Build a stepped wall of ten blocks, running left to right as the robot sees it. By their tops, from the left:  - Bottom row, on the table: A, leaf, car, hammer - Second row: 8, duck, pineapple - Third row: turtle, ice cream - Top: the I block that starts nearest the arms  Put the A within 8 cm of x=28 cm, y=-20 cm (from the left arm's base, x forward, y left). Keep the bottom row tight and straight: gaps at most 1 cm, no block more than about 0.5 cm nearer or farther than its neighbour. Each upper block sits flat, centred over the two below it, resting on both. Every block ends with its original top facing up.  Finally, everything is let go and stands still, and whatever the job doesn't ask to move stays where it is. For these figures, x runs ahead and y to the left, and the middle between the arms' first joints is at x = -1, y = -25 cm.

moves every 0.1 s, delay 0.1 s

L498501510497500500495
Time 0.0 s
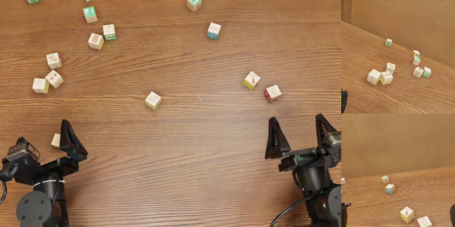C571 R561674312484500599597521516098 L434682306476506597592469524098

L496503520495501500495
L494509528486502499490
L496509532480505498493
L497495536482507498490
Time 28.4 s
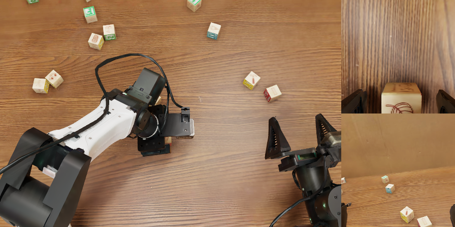C571 R561674312484500599597521516098 L496723312540591500503498400062

L492462509501495500500
L485447520503490499500
L475452526504485499500
L465467527503482500500
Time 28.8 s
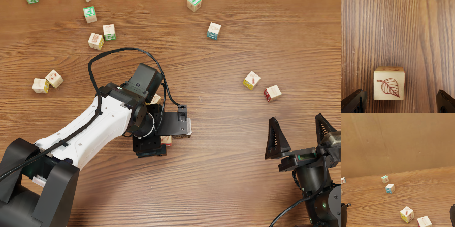C571 R561674312484500599597521516098 L492715310538592497506494400062

L462482520501482502500
L461487517500482503500
L458488516500482504500
L456490515500482505500
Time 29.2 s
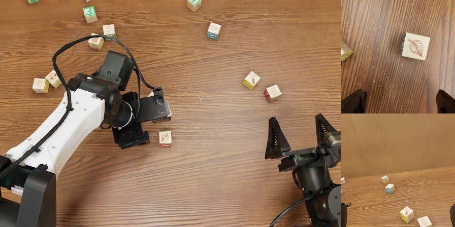C571 R561674312484500599597521516098 L480710314538593502524492403062

L454492514499482505500
L453492513499482505500
L454492513500482506500
L454491514500482506500
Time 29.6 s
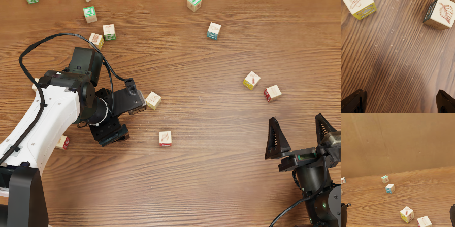C571 R561674312484500599597521516098 L467709316535594504542489410062

L452490514500482506500
L453489516500483506500
L452489518500482507500
L451491517499482507500
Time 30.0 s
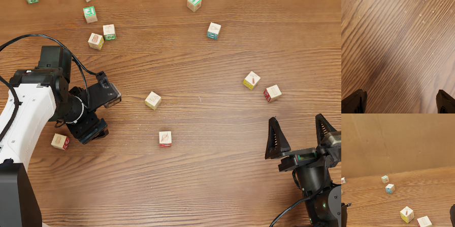C571 R561674312484500599597521516098 L454708318531595507557487419062

L451494514498482507500
L450497513497482507500
L449498512496482507500
L450497512496482507500
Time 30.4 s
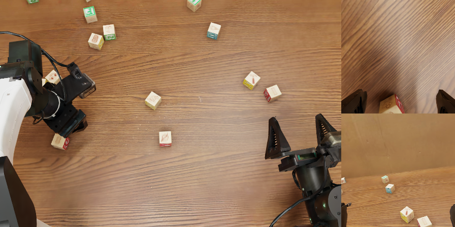C571 R561674312484500599597521516098 L440707320526596510571488431062

L449497512496482507500
L448497511496482507500
L449497511496482506500
L449498510495482506500
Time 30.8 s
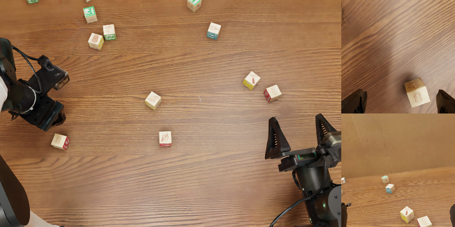C571 R561674312484500599597521516098 L427706322521597511583488445062

L448498510495481507500
L449498509495482507500
L448498508495481507500
L446498507495481507500
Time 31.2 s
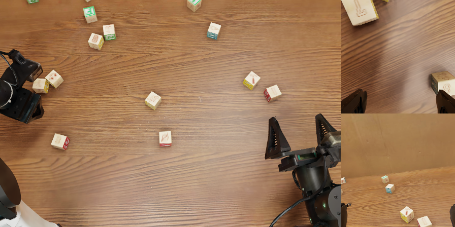C571 R561674312484500599597521516098 L414705325516598510591489461062

L447499507495481507500
L447499506494481507500
L446499506494481507500
L447499505495481507500
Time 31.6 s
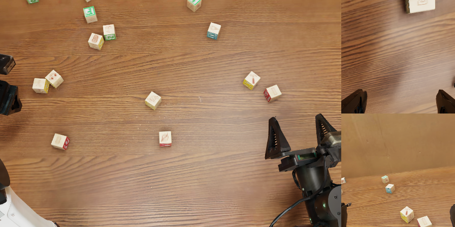C571 R561674312484500599597521516098 L400705327512599508597490478062

L446500504495480507500
L447501504494480506500
L449502504494481506500
L462503502495486506500
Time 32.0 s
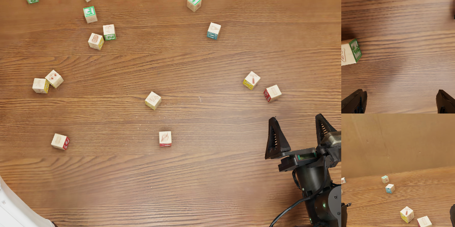C571 R561674312484500599597521516098 L386704329507600506600493496062

L467505500496488506500
L470506500496490505500
L469508500496490504500
L470509498495491504500
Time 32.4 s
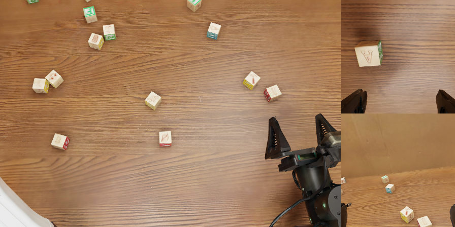C571 R561674312484500599597521516098 L379705331505600505600495506062

L474508498496492504500
L479505498496494504500
L482506497497495504500
L483508497497496504500
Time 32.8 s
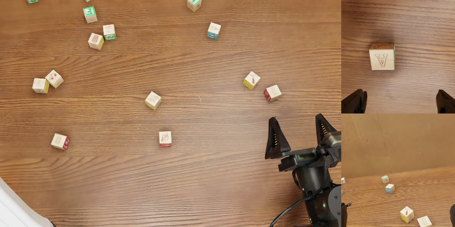C571 R561674312484500599597521516098 L375707332504600503599495511062

L483511497497496503500
L483513497497496503500
L483512498497496503500
L483508498498496504500
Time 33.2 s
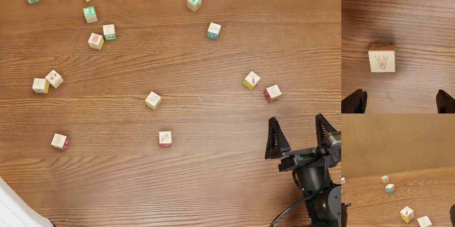C571 R561674312484500599597521516098 L375709331505600502599495512062

L484505498498497504500
L484503498498497504500
L484503498498497504500
L485504497498497504500
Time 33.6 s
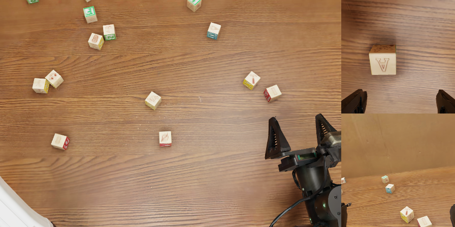C571 R561674312484500599597521516098 L375710332505600502599495512062

L485504496498497504500
L486504496498497504500
L486504496498497504500
L486504496498497504500
L486504495497497504500
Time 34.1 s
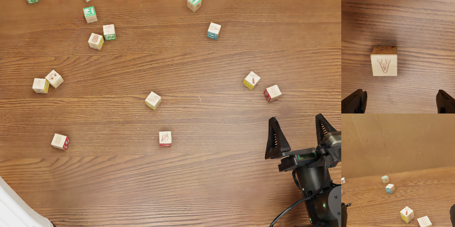C571 R561674312484500599597521516098 L374710332505600503599495512062

L486504495497497503500
L487504495497497503500
L487504496498497503500
L486504496498497504500
L487504495497497504500
L487504495497497503500
L487504495497497503500
L487504496498497503500
L487504496498497503500
L487504495497497503500
L486504495497497504500
L486504495497497504500
L487504496497497503500
L487504496498497503500
L487504496498497503500
L486513498497498503500
L486521501497499504500
L485521501497499504500
L488523498496499503500
L489523497496500502500
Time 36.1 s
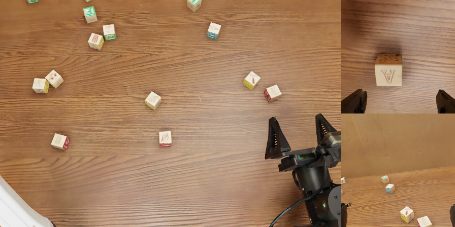C571 R561674312484500599597521516098 L373712334503600504599496512062

L490524496496500502500
L492525494495500501500
L493524493494500501500
L492523493495500501500
